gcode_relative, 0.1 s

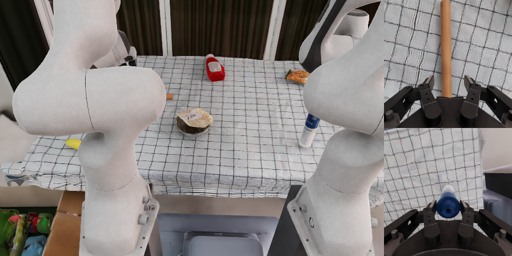R 387 -330 186, 1 2 -100, -97 23 0, 47. L 615 348 57, 1 -20 -98, -98 -18 3, 60. Camera -447 65 903, 71 2 -70, 2 -100 0

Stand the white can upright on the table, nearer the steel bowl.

T1 G91 G1 X0.1 Y12.6 Z1.8 A0.1 B-0.2 C1.3 S6.8
T2 G91 G1 X-0.2 Y0.0 Z-3.1 A0.0 B0.1 C0.2 S60.1
